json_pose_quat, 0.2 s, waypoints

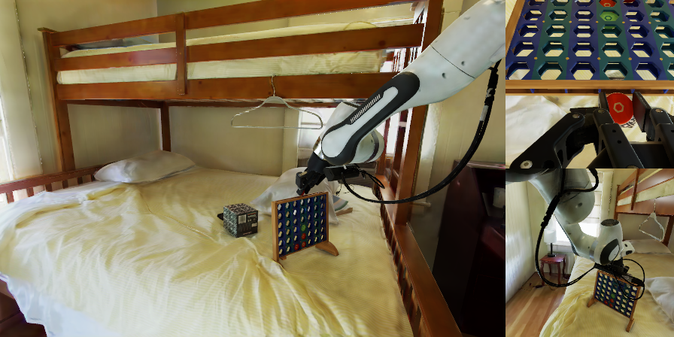R 677 -129 263, 49 -7 -87, 17 99 1, 30. Camera 181 592 522, 71 -67 -21, -68 -73 2
{"arm": {"position": [0.677, -0.129, 0.263], "rotation": [0.258, 0.085, 0.962, -0.016], "gripper": 0.030}}

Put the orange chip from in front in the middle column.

{"arm": {"position": [0.676, -0.128, 0.257], "rotation": [0.254, 0.087, 0.963, -0.013], "gripper": 0.000}}
